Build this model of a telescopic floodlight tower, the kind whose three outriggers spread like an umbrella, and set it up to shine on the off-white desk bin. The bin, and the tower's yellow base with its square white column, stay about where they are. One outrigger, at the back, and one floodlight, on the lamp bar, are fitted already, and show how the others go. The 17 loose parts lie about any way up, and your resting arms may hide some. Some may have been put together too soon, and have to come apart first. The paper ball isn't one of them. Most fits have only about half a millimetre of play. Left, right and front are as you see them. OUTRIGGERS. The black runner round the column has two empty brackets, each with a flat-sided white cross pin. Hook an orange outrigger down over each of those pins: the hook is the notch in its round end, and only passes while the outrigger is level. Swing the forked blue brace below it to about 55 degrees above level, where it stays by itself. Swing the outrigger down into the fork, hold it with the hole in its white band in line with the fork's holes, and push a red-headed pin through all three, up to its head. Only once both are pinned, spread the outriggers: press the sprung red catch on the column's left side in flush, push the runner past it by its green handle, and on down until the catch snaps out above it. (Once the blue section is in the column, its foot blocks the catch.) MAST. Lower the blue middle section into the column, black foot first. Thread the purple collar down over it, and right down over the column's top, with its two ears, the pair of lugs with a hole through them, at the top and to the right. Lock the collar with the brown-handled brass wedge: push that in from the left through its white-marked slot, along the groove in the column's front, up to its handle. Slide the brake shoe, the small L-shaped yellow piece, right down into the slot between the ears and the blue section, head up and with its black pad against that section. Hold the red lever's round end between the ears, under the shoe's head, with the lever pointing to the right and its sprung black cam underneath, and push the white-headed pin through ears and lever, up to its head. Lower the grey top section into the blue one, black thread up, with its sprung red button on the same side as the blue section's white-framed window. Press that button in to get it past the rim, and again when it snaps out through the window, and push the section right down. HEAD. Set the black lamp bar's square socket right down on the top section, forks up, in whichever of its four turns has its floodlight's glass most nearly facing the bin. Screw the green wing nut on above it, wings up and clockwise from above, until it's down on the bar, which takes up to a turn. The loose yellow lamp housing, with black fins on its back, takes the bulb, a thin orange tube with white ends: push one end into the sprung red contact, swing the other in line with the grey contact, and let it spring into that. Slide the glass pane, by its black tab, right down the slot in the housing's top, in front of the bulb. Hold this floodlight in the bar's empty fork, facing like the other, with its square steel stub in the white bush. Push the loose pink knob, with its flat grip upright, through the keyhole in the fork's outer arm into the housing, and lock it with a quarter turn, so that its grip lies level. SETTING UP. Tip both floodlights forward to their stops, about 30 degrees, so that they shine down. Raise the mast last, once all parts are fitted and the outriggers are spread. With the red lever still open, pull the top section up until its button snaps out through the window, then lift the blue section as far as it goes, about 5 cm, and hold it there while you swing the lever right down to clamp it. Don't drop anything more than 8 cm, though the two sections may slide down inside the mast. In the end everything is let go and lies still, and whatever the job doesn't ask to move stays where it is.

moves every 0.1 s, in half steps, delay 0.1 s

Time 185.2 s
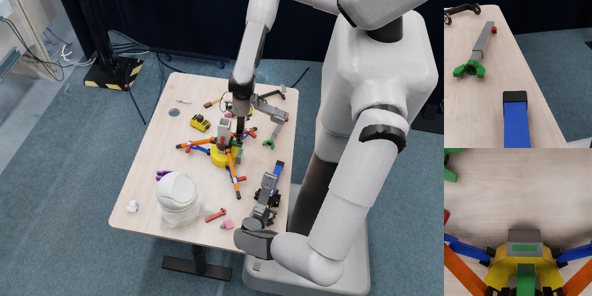C553 R518746446500600501477501403026e540634508 L547776412534547581593500462029e554682317

L496500500500500502485
L496500500500498500488
L496500500500498500489
L498500500500500500489
